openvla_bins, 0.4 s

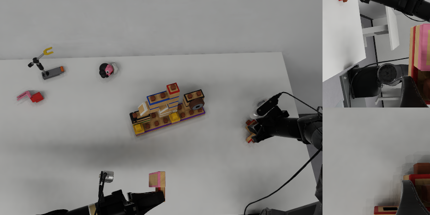R 316 58 877, -31 2 95, 78 -56 27, 34. L -11 205 601, 93 -20 30, 24 -28 -93, 31. Camera 853, 1 -43 -90

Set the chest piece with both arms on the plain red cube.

127 129 128 127 127 128 87 128 128 128 128 128 128 51
